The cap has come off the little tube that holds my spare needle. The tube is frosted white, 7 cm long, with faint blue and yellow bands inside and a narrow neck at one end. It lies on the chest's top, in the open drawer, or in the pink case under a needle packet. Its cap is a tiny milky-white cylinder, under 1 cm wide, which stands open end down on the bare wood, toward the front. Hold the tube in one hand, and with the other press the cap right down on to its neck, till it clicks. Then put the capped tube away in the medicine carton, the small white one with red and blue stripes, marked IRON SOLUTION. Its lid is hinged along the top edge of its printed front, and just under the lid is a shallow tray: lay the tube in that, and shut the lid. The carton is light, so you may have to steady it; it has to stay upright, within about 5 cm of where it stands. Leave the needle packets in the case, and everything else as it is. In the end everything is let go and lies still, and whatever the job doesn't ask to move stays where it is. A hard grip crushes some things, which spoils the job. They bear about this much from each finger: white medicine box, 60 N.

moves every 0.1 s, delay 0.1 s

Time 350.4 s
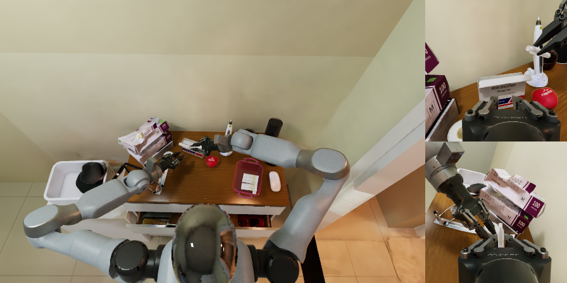C555 R473742413422556527508465593013e600665344 L463764416555541573580500440026e359702302

R500500506
hold
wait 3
R501504505499501499490e496500502
R504516517494506495490e486500509
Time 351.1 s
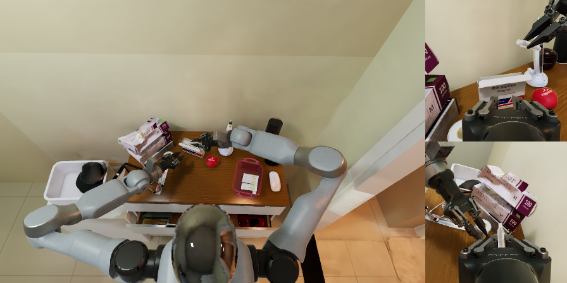C555 R473741417423557529508463593013e596663345 L463764416555541573580500440026e359702302

R507530530488511491490e472500516
R506537535484514488490e459500521
R504537535482517487490e452502522
R498529528482516489490e450503520
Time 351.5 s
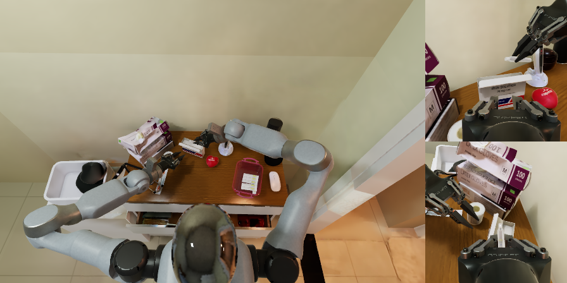C555 R476754428437573528521481596013e585663351 L463764416555541573580500440026e359702302

R493521520484514492490e453504516
R490513514487511495490e462505511
R492507507492506497490e476504507
R497502505498503499490e490502502
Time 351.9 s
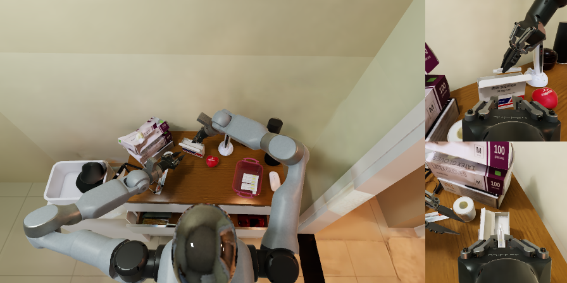C555 R473762434450584520537499593013e568664357 L463764416555541573580500440026e359702302

R500500502
hold
hold
hold
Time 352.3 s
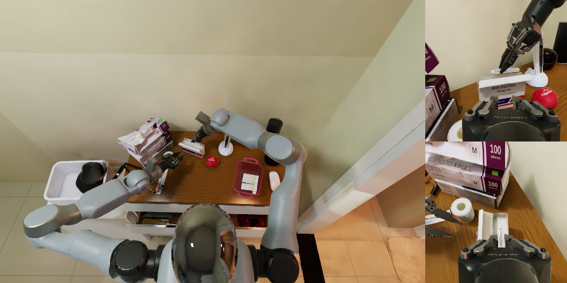C555 R473762435451585520538500592013e566665358 L463764416555541573580500440026e359702302

hold
R501504500
R502507500
R503511499
R502513499
R501513499
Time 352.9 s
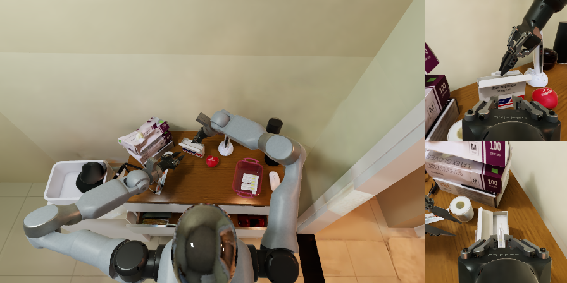C555 R473765435451584521538500592013e566666358 L463764416555541573580500440026e359702302

R501511499
R501508499
R500507499
R500506500
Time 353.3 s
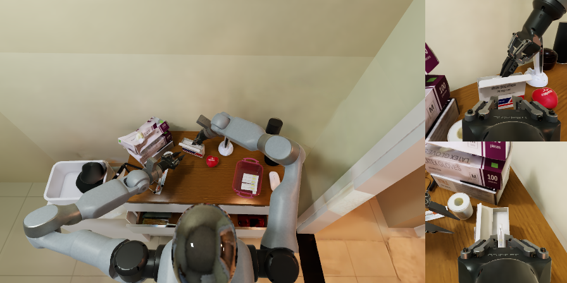C555 R473768435451584521539500592013e566668359 L463764416555541573580500440026e359702302

R500507500
R500505500
R500505499
R500505500
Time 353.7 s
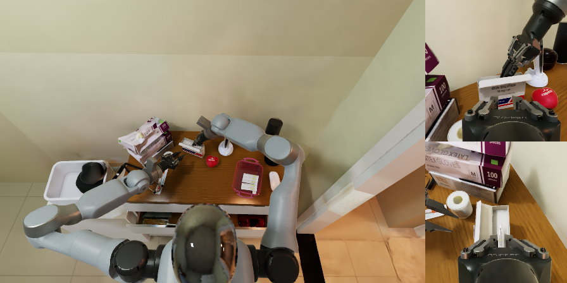C555 R473770435451584521539500592013e566669359 L463764416555541573580500440026e359702302

R500505499
R500503499
hold
hold
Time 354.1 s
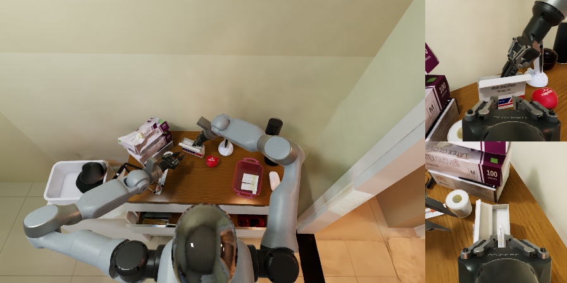C555 R474771434451585521539500592013e566669359 L463764416555541573580500440026e359702302

R499501500500499500514
R499501500500499500506
hold
hold
hold
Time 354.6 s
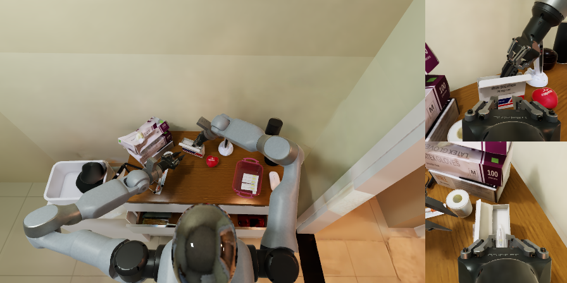C555 R473771434451585520538500592019e566669359 L463764416555541573580500440026e359702302

hold
R500499500
R500498500
R502491500
R503484499
R509473498
R513466495
